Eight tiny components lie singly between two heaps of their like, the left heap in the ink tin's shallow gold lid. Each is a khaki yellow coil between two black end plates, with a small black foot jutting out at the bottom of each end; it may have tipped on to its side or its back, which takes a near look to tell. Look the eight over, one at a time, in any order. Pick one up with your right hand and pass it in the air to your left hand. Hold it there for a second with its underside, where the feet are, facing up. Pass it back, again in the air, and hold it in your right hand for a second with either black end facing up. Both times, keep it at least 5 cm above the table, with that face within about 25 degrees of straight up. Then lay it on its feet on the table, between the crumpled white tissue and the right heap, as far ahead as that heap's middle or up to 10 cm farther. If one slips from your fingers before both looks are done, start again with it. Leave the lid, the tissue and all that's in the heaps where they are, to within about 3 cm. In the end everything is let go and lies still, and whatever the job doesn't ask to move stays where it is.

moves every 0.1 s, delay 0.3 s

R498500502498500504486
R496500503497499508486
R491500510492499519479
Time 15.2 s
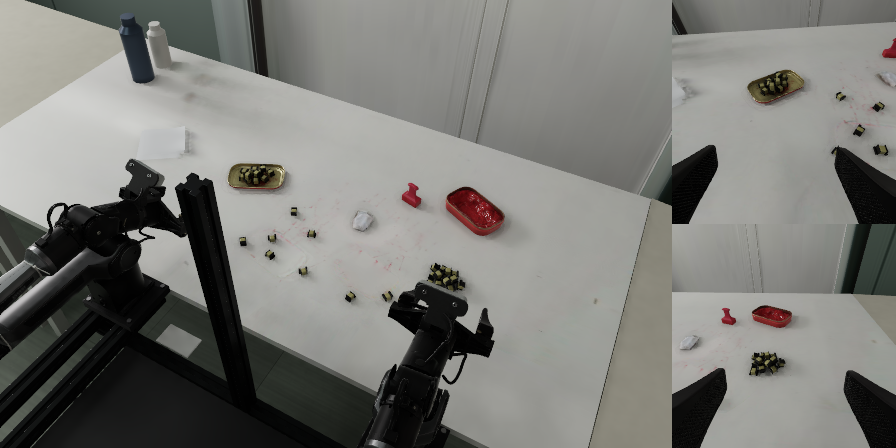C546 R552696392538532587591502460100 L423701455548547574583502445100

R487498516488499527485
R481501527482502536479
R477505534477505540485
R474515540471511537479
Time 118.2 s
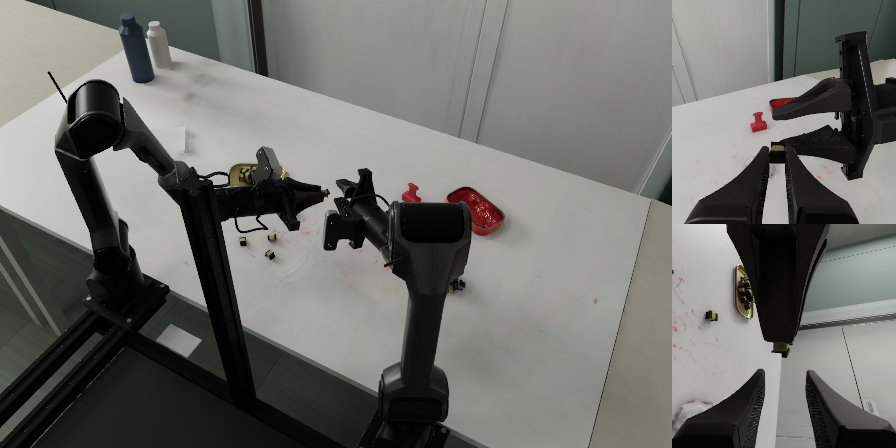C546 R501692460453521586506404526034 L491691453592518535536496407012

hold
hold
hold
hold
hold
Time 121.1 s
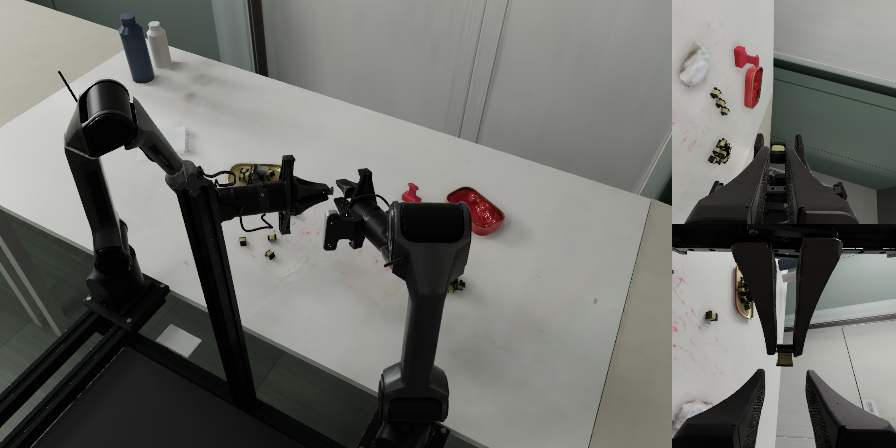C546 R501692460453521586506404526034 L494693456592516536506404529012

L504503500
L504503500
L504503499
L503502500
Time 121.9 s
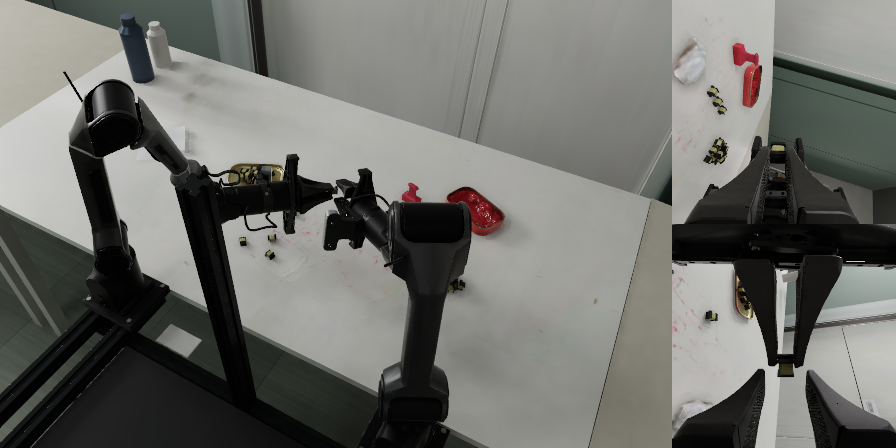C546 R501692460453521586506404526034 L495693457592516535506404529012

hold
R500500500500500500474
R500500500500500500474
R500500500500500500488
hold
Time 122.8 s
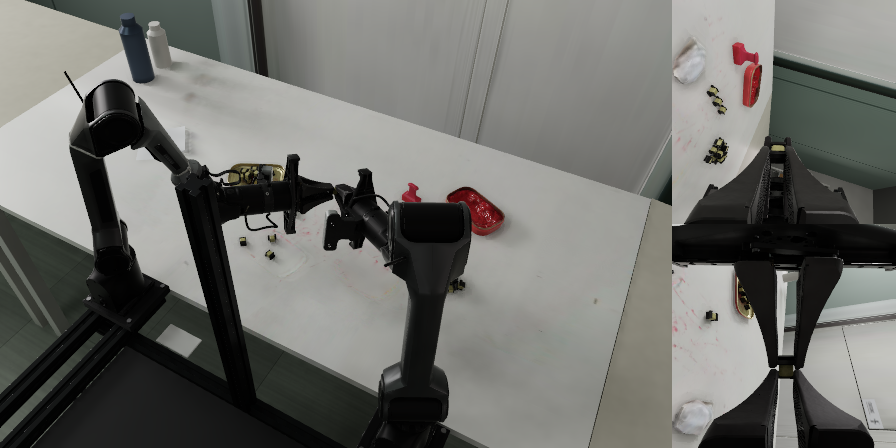C546 R501692460453521586506404526012 L495693457592516535506405529012

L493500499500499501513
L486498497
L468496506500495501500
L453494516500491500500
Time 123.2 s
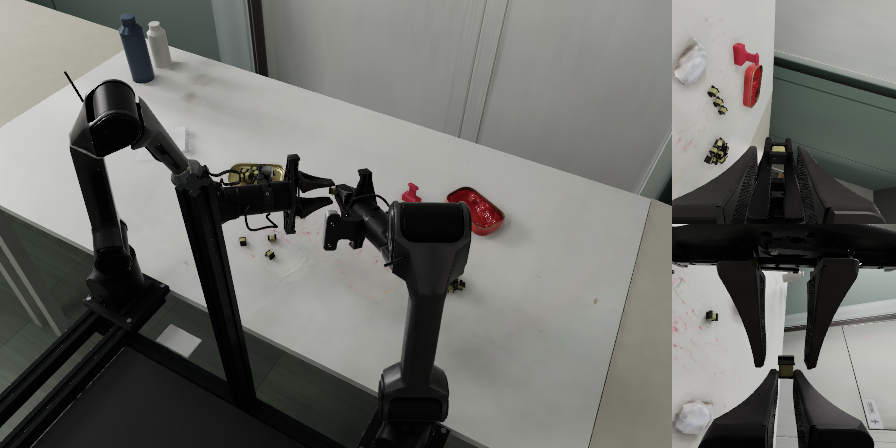C546 R501692460453521586506404526012 L495694457592517535506405529033

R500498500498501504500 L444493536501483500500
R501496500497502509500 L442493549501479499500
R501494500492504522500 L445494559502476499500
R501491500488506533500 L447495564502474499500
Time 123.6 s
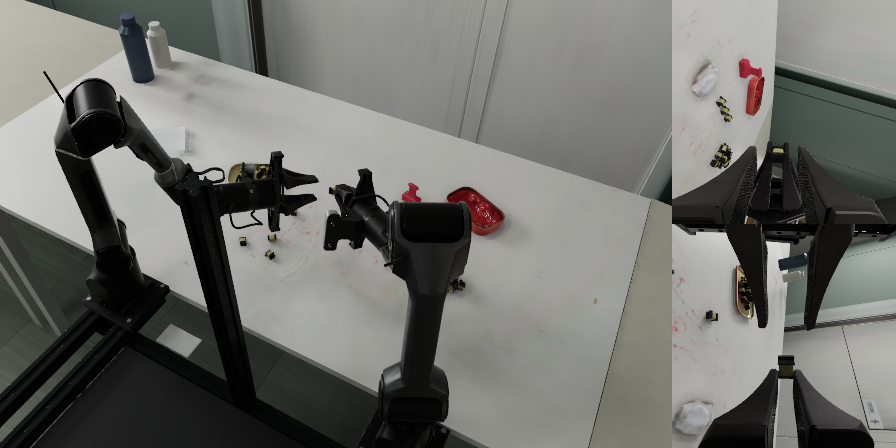C546 R501692460453521586507404527012 L482693461588518544505405530033

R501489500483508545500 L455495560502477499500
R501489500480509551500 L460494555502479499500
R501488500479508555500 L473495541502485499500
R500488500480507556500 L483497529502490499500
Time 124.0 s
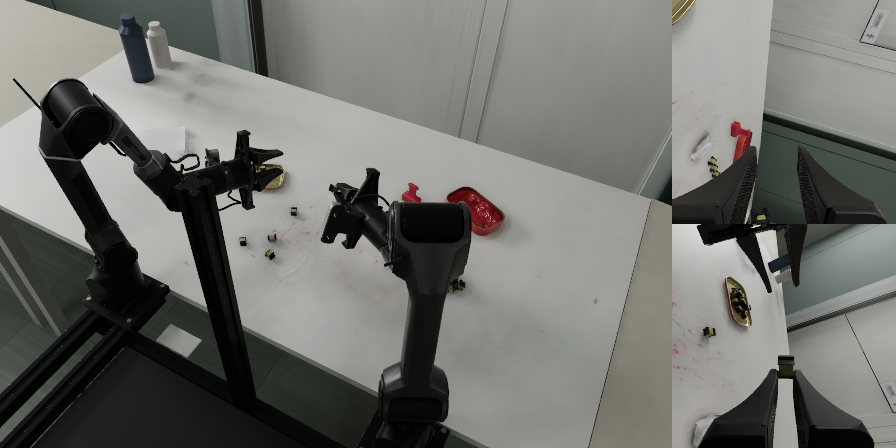C546 R502691460453518587537415537012 L464692482571518568496405530033

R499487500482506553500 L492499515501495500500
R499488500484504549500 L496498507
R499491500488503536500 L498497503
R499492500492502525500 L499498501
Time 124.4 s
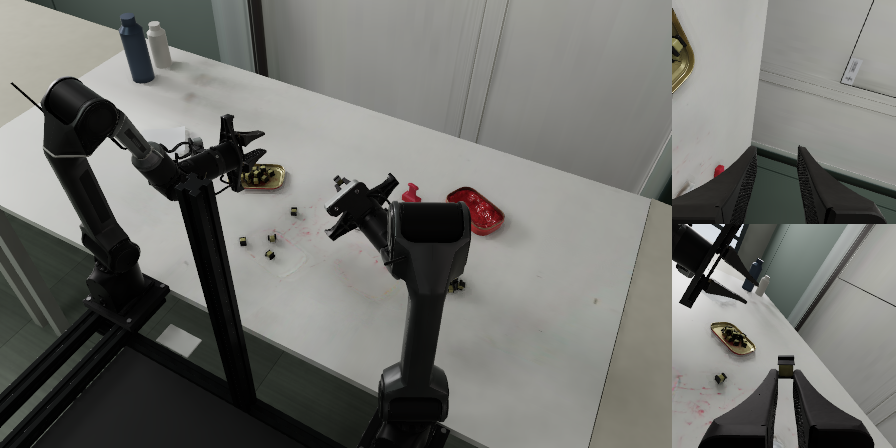C546 R504689461454511588580463547012 L457692492561517577492404528033

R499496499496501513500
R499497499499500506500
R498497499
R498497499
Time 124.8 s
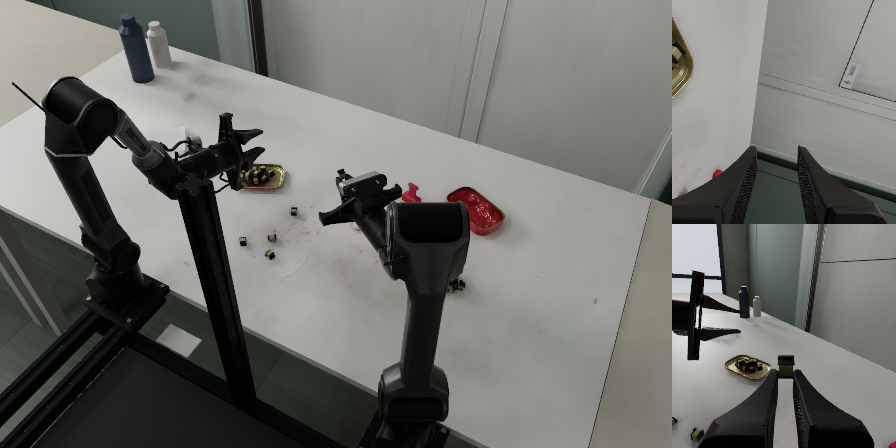C546 R504688461455507589589497545012 L457691493561517577491404528033

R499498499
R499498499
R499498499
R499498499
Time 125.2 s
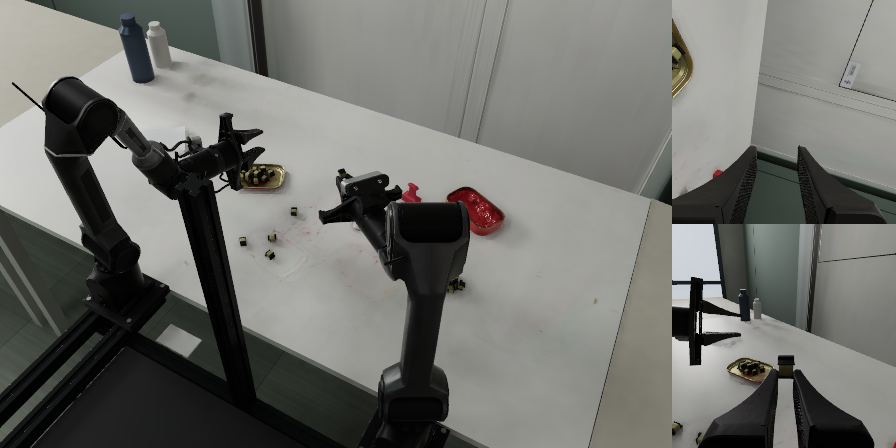C546 R504688461455507589589498545012 L457691493561517578492404527033

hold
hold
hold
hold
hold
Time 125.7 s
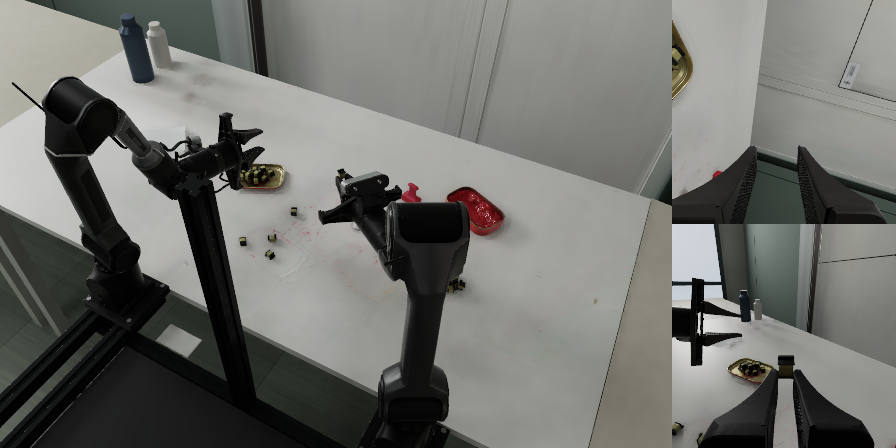C546 R504688460454506589589499546012 L456691493561517578492404527033

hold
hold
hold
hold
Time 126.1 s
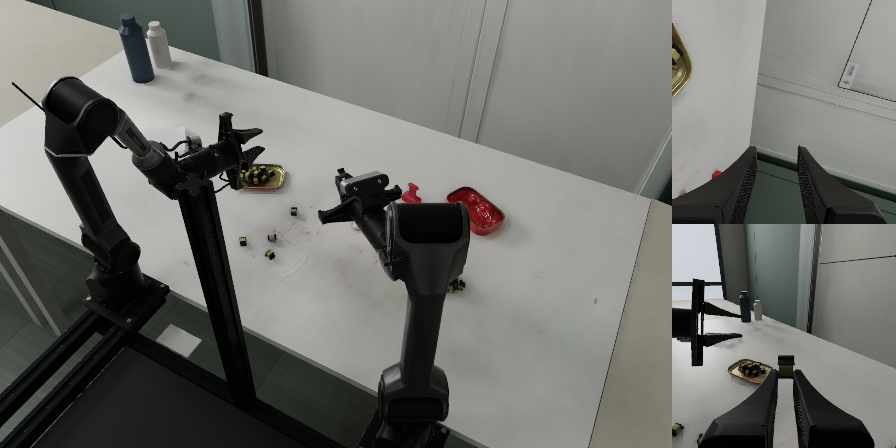C546 R504687460454506589589498546012 L456691493561516578491404527033

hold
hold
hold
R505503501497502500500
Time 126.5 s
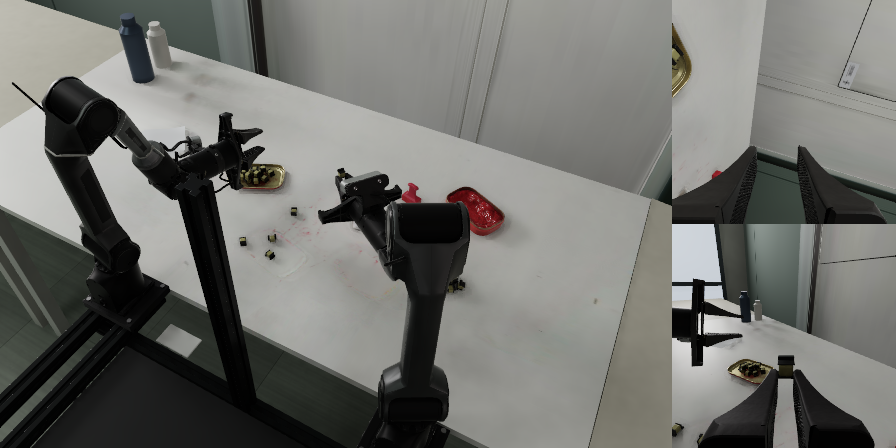C546 R504687460454506589589498546012 L456691493561516578491404527033

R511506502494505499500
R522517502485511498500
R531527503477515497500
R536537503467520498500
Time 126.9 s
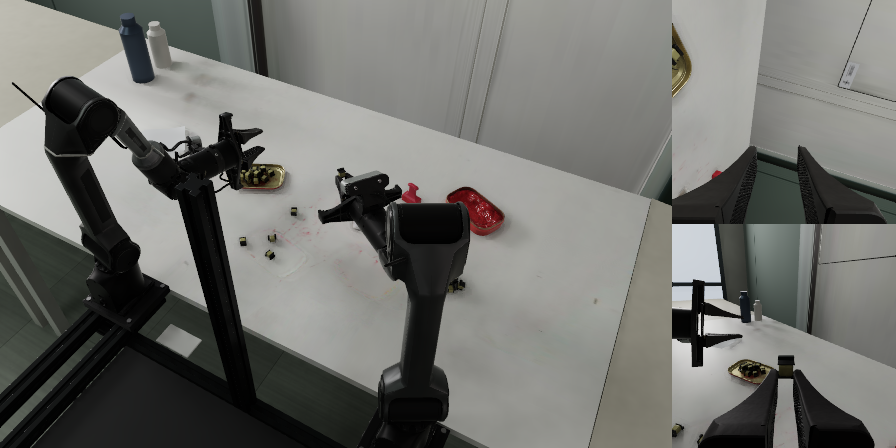C546 R504687460455507589589499545012 L456691493561516578491404527033

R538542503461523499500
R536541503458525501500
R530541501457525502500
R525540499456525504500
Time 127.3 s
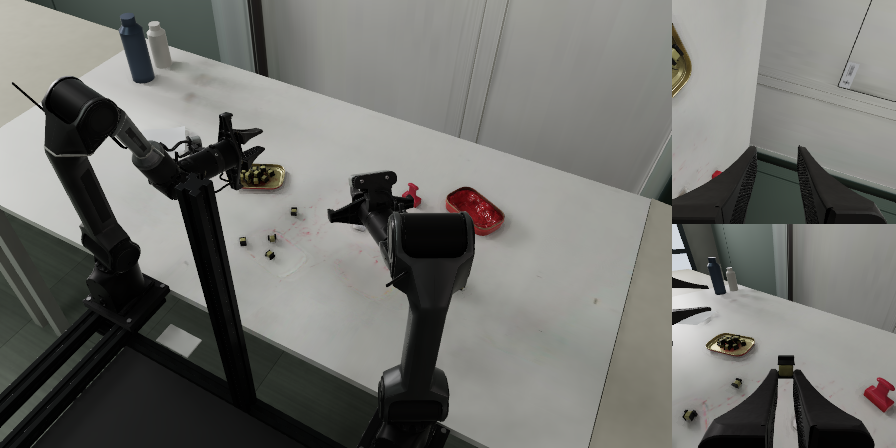C546 R515698460474537589597506525012 L456691493561516578491404527033

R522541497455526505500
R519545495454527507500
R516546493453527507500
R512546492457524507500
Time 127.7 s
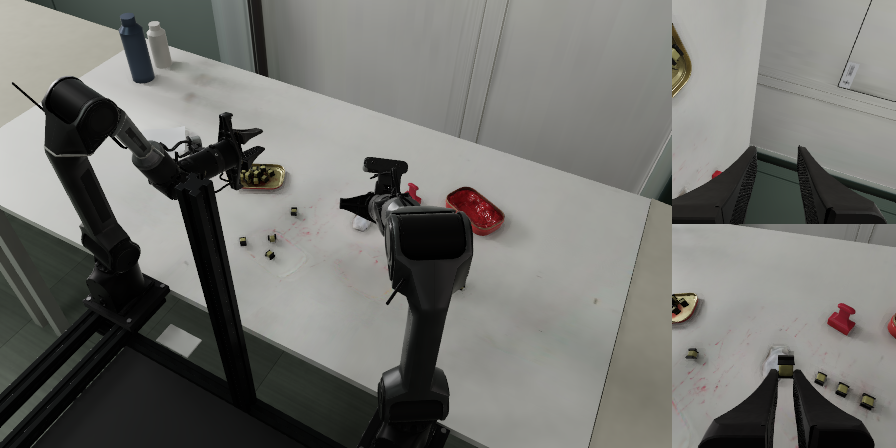C546 R524711460495575566599513492012 L456691493561516578491404527033

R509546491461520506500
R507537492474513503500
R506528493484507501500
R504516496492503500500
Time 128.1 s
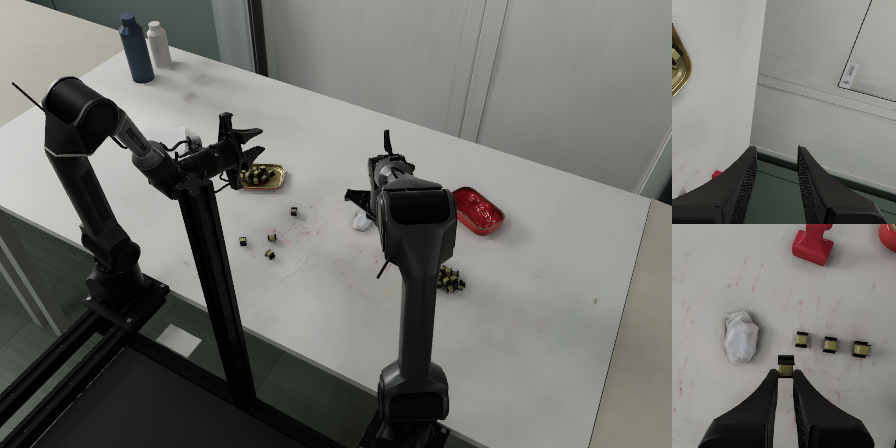C546 R527725458502597524592508461012 L456691493561516578491404527033

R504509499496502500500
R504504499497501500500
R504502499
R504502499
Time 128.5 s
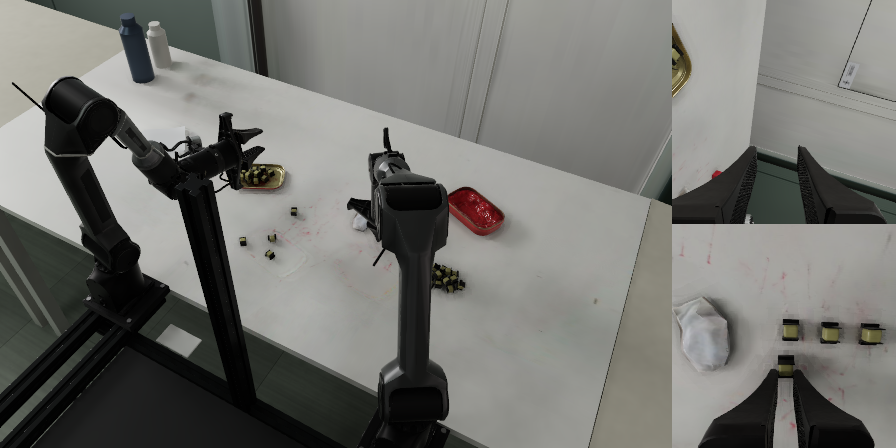C546 R528732456503599512590503456012 L456691493561516578491404527033

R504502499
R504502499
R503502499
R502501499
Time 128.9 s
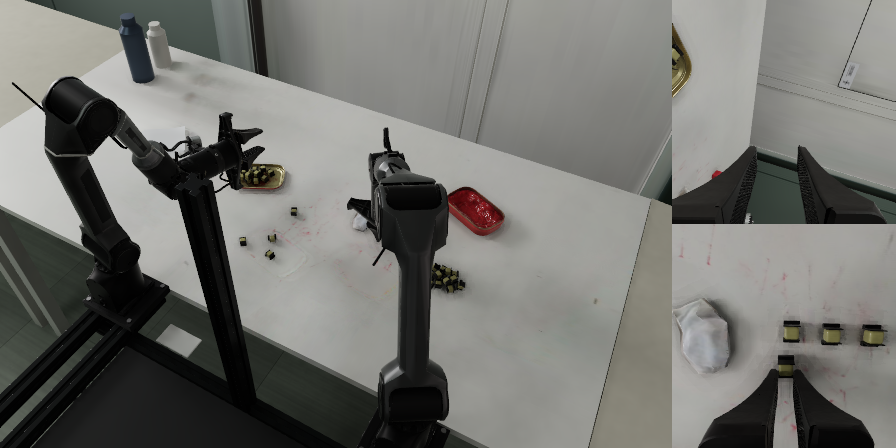C546 R528732456503599512589503455012 L456691493561516578491404527033

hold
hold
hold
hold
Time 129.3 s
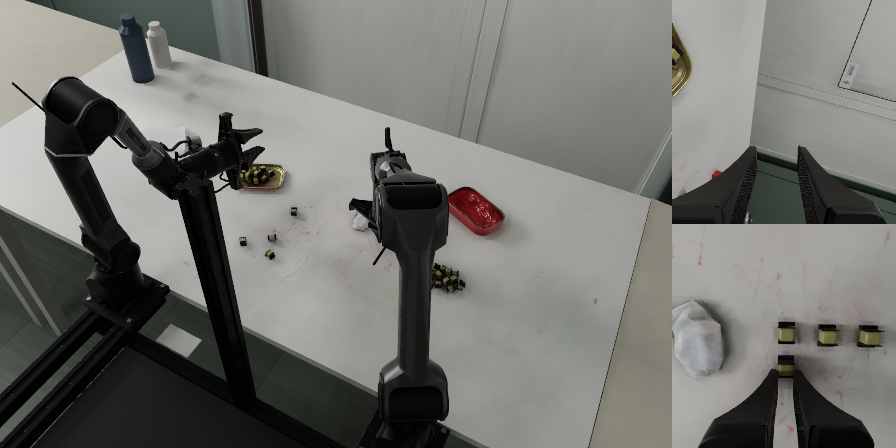C546 R529732456503599510589502454012 L456691493561516578491404527033

R500500500500500500516
R500500500500500500516
R498495499501500500510
R496490497502499500500
R484482493502489499500
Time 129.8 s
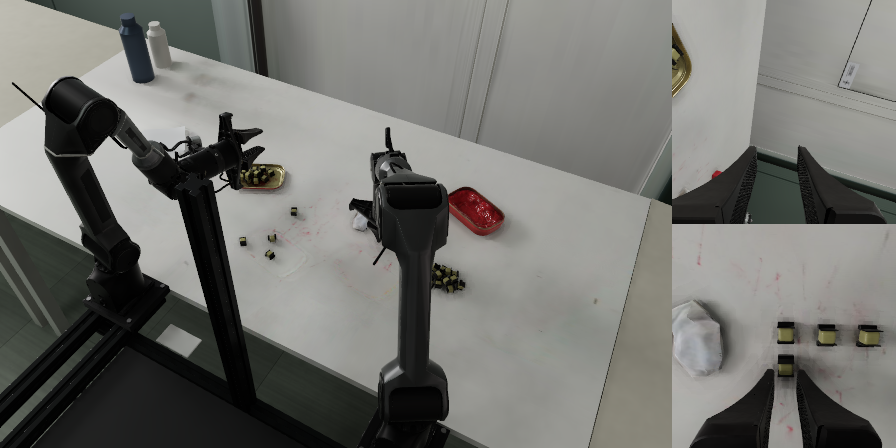C546 R529732456503599510589502454027 L456691493561516578491404527033

R473476488502478499500
R455477485501465499500
R443481483500456498500
R434487483500452498505
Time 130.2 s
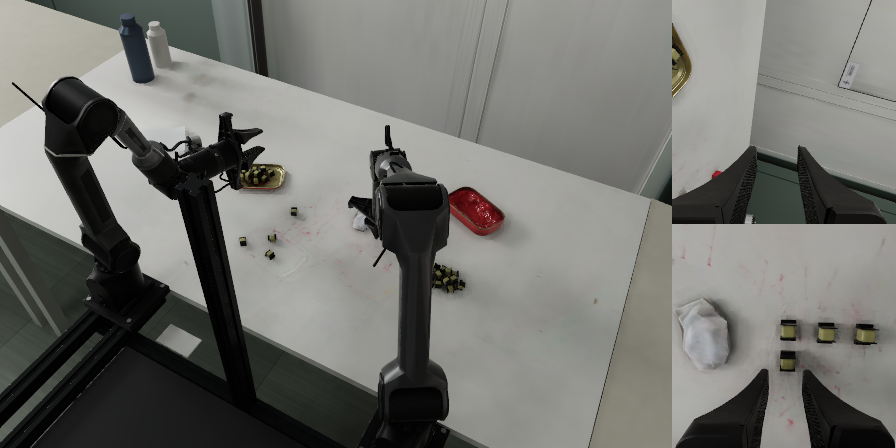C546 R526728455503599513593503462028 L456691493561516578491404527033

R431490483500452498505
R430494484500453498500
R429495485501454498500
R427497488502456499500
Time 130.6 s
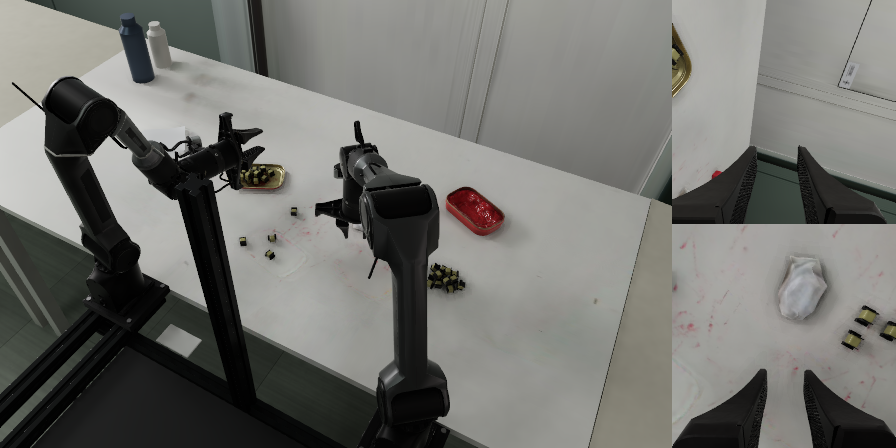C546 R507723451497599512599501512032 L456691493561516578491404527033

R426502489502457499500
R440506490501466499500
R455508492500474499500
R474507494500486499500
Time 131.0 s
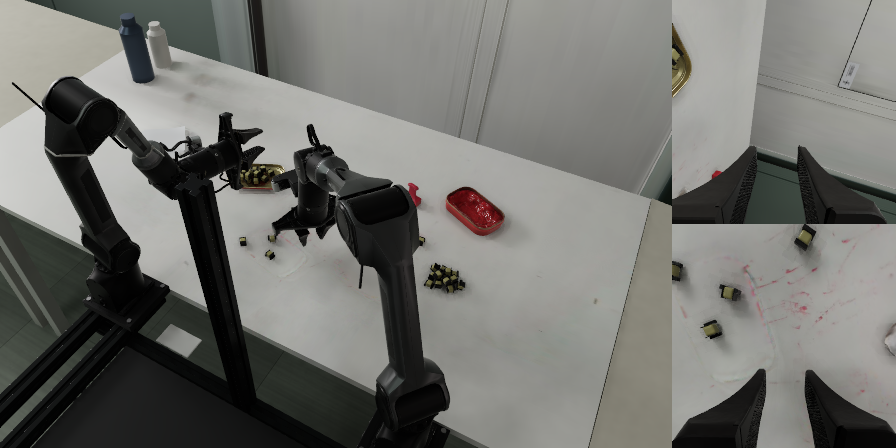C546 R483722448492599511581500559032 L456691493561516578491404527033

R487506497500493499500
R493503498
R496501499
R497499500
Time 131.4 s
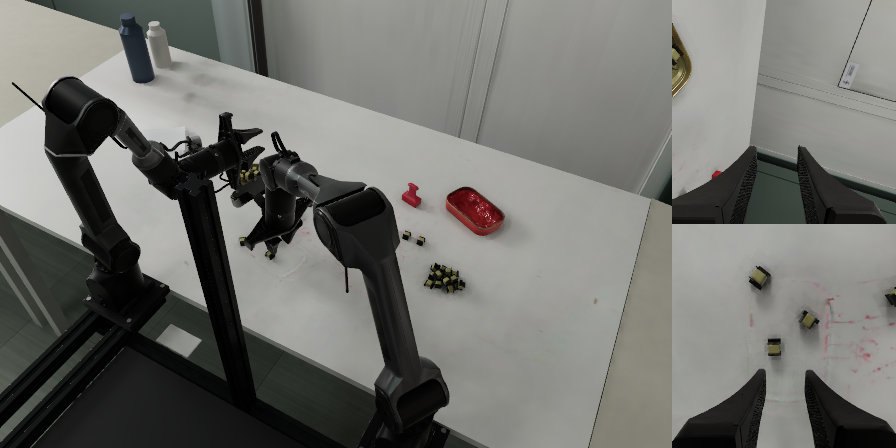C546 R472725446491599508566500575032 L456691493561516578491404527033

R497499500
R497499500
R497500499
R498500499
hold
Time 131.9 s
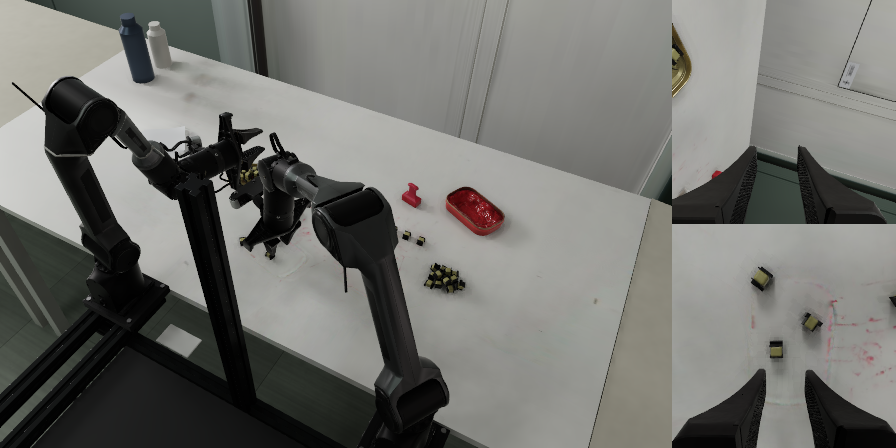C546 R472725446491599508566500575032 L456691493561516578491404527033

hold
hold
hold
R497504501499499500500
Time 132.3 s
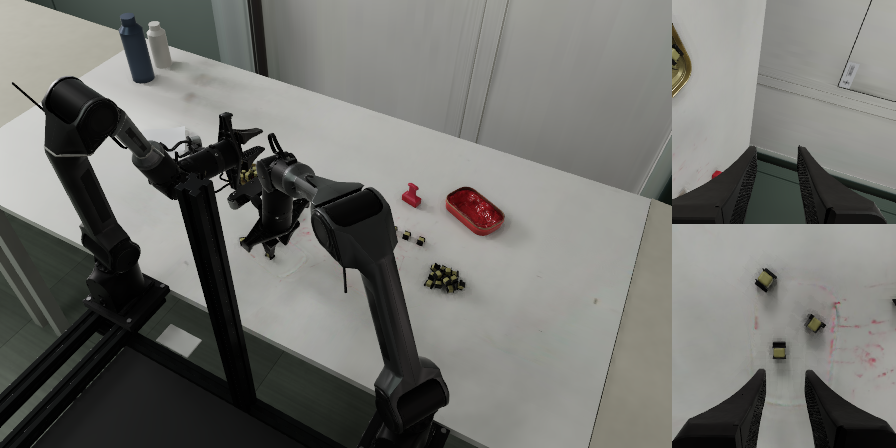C546 R471725446491599508565500576032 L456691493561516578491404527033

R495508501499498500500
R494517501497497499500
R495524500496497498500
R497520500496499498500
R499513499497500499500
R499505499
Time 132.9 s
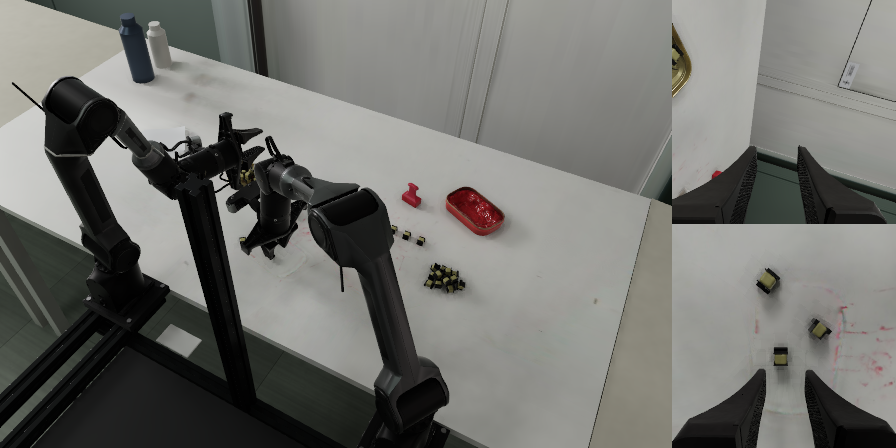C546 R470730447492600506563500578032 L456691493561516578491404527033

hold
hold
hold
R499499500500500500476
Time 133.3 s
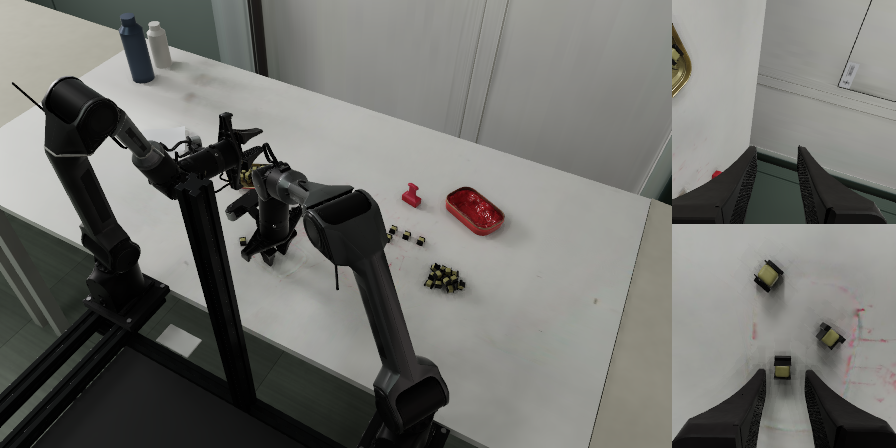C546 R470733446494600504563501578032 L456691493561516578491404527033

R499499500500500500476
R499500500500500500489
hold
hold
hold
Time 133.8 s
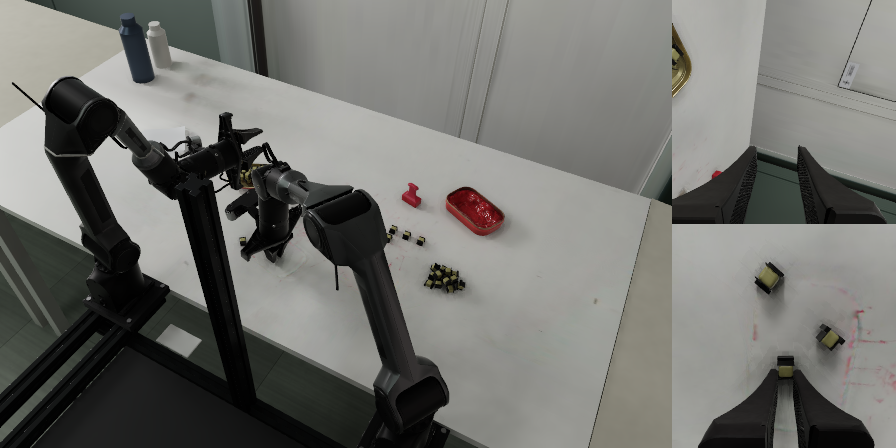C546 R469733447493600504562501578012 L456691493561516578491404527033

R501494500502500501504
R502487501504499501500
R506479502515490501500
R509473504525482502500
R513470508536473502500
R516469511542468501500
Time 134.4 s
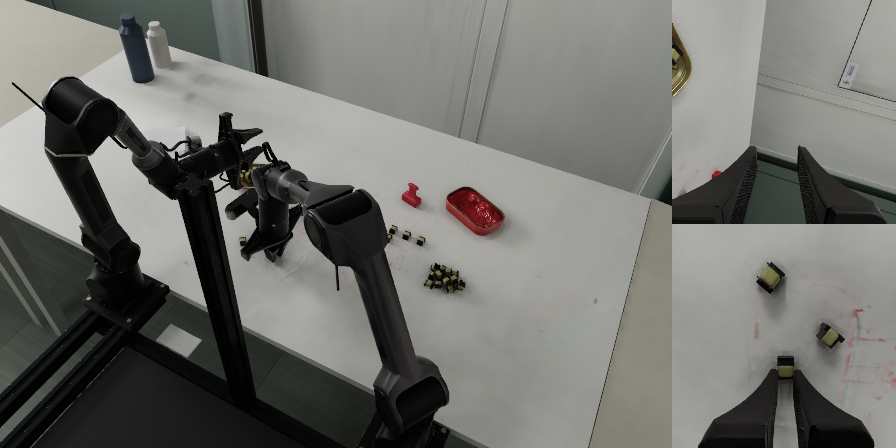C546 R470730446492599507561499579012 L456691493561516578491404527033

R519468513546466500500 L503500494500502500500
R521467514547466500500 L506500487500504500500
R527464515547469500500 L514500468500510500500
R530461514547471500500 L520499452499515500500
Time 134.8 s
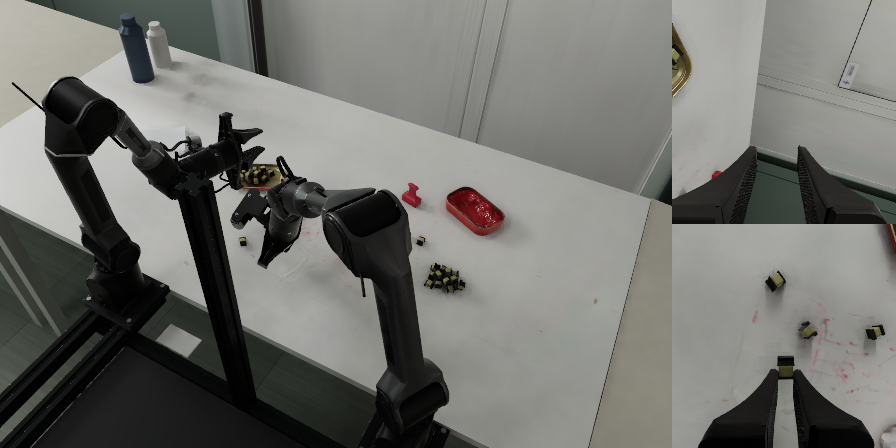C546 R474721449481589542533466588012 L457691493561516578491404527033

R537457514547476500500 L528500437499520500500
R542454513547480501500 L534501429499524500500
R545454512541488502500 L542504429499526501500
R545455510535493502500 L547504432499526501500
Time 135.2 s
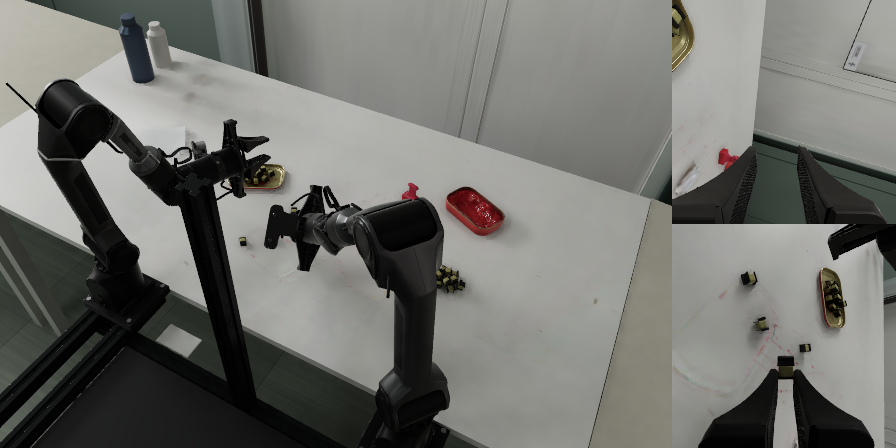C546 R484710455461559571508426567012 L464690480572515568495404528033

R535469506523497501500 L551504449499521501500
R525481502514499501500 L554506465500516501500
R512492499507500501500 L546508484500509501500
R504499497503499501500 L537509494500505501500
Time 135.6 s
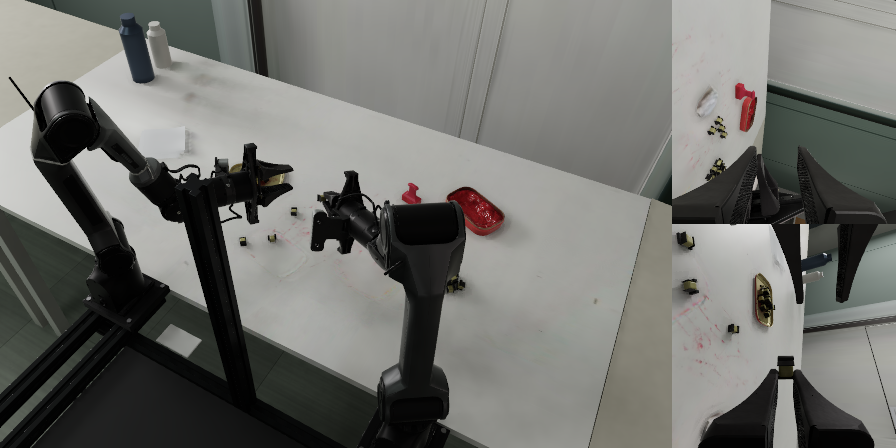C546 R499694460453526584505405532012 L479690459589516544503404529033

R501502496 L525508500
R500502496 L517506502
R500502496 L510504501
R500502496 L507504501
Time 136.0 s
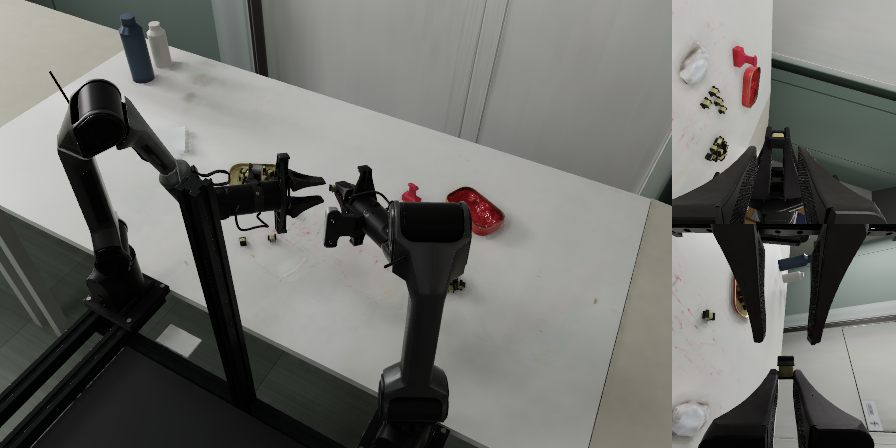C546 R502692461453521586506404526012 L493692456592516536505404529033

R500502496 L504504500
R500501498 L502505499
L501504499
L501504499
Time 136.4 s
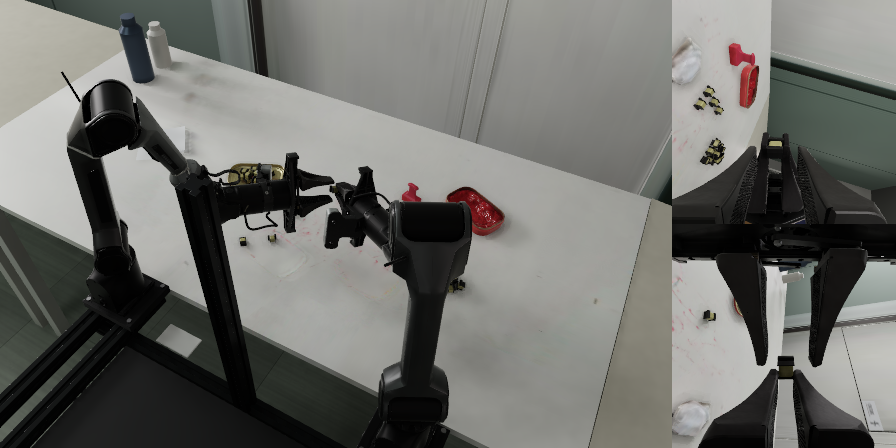C546 R502692460452520585506404526012 L495692457592515536505404529033

L501504499
L501504499
L501503499
L500502499
L500502499
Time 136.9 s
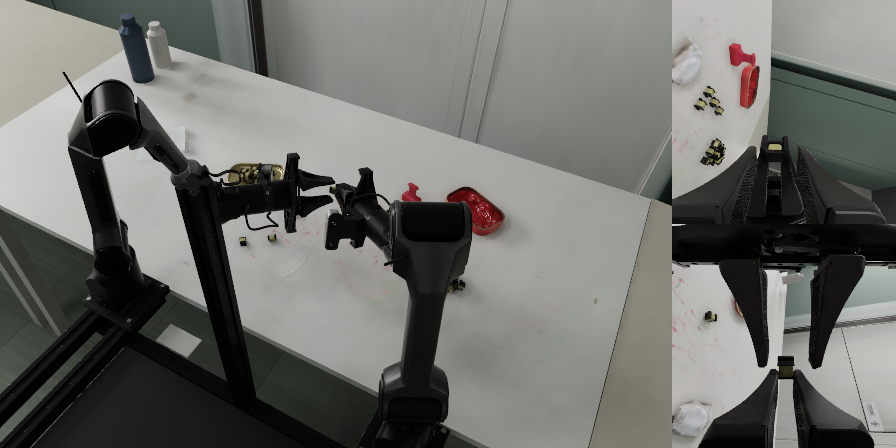C546 R502692460452520585506404526012 L496693457592516536505404529033

hold
hold
hold
hold
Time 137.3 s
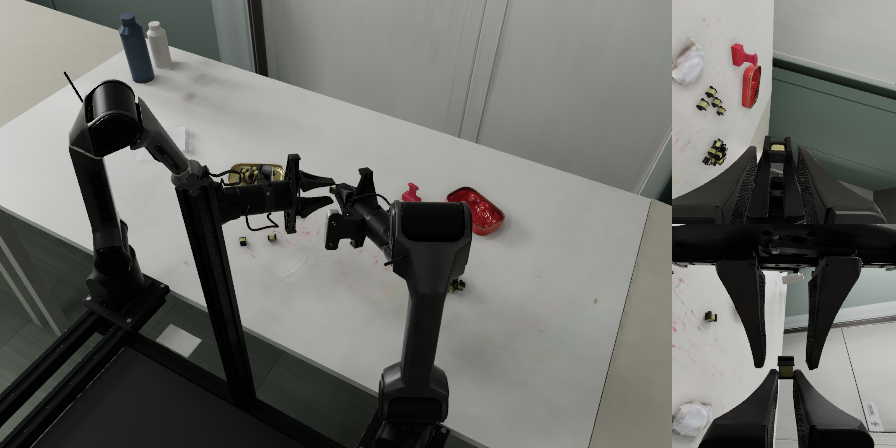C546 R502692460452520585506404526012 L496693457592516536506404529033

L500500500500500500474
L500500500500500500474
L500500500500500500487
hold
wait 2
